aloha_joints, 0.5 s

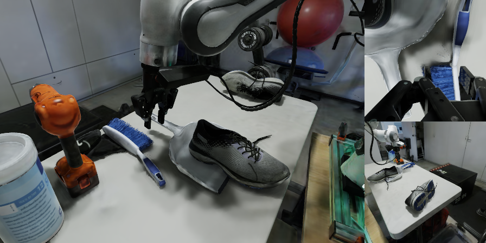R joints 5 28 28 -95 -12 125 51, 603 342 116, 5 9 -99, 26 96 10, 45. Camera 291 750 451, 40 -74 -54, -87 -50 3
[0.081, 0.486, 0.491, -1.658, -0.210, 2.181, 0.887, 0.50]

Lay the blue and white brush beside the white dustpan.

[0.208, 0.613, 0.444, -1.506, -0.270, 2.137, 1.034, 0.50]
